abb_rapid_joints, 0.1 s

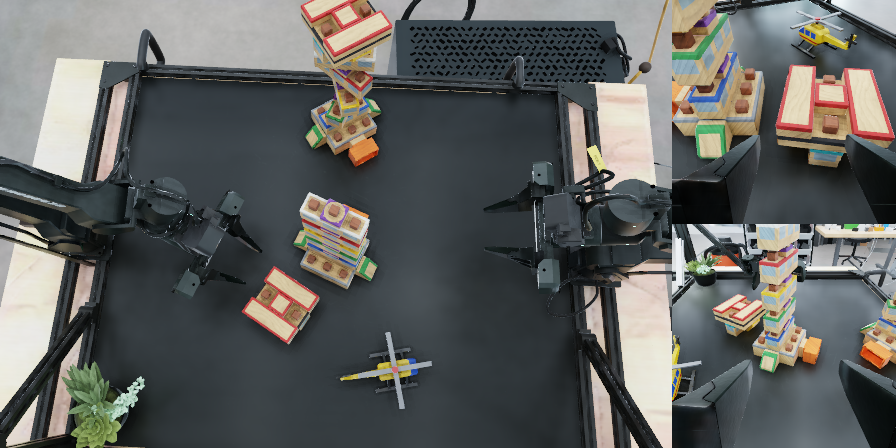R joints 0 14 22 -28 0 0, 3 -235 199, 1 94 -34, 100 -1 -1, 57. L joints 4 70 11 29 22 13, -47 150 84, -33 -83 -45, -93 37 -1, 56. Camera -223 -13 959, 28 2 -96, 5 -100 0
T_ROB_R: MoveAbsJ [-0.5,14.4,22.3,-28.0,-0.4,0.2], vmax, fine, tool0;
T_ROB_R: g_MoveTo 57.1;
T_ROB_L: MoveAbsJ [3.6,69.6,11.3,29.1,21.5,13.0], vmax, fine, tool0;
T_ROB_L: g_MoveTo 56.2;

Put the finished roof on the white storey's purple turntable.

T_ROB_R: g_MoveTo 57.5;
T_ROB_L: MoveAbsJ [4.4,81.0,9.0,41.4,26.2,15.9], vmax, fine, tool0;
T_ROB_L: g_MoveTo 57.1;
